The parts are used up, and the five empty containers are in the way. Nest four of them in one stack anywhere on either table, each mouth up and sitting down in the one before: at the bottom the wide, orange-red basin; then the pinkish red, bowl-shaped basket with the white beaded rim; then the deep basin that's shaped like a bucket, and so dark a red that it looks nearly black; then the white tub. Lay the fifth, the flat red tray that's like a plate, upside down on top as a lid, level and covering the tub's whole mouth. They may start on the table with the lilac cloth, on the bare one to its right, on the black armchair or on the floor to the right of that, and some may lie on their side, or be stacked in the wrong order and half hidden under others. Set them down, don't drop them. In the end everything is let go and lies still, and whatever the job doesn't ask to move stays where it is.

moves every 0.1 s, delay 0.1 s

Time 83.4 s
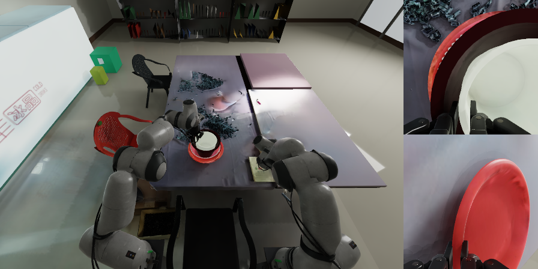C549 R652769413571570497570429497013e596642327 L490742443509600499600491499018e438645336

L500501502
hold
hold
hold
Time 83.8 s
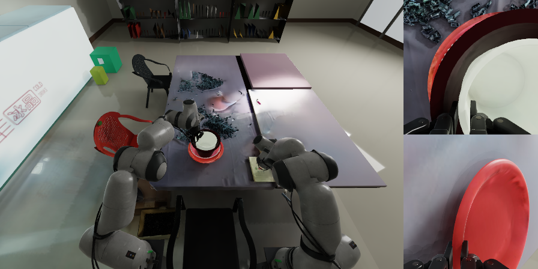C549 R652769413571571496570429496013e596642327 L490742443509600499600491499018e438645337

hold
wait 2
R499486499500500496490 L499489500
R500472499500500492490 L498479501
R500450500499500486490 L495463500501500500500
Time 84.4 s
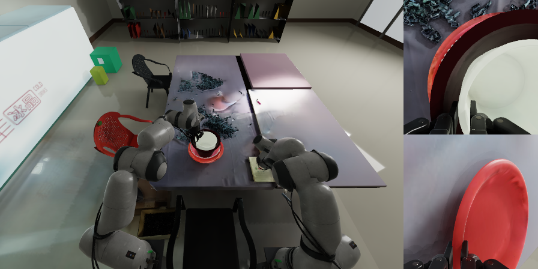C549 R652768413571570496570429496013e596642327 L490742444509600499600491499018e438645337

R500433501500499480490 L493450499
R499421503502498482488 L487430490503500500500
R497417503504497485490 L482416483504500500500
R491411504509496501492 L469415467505499501500
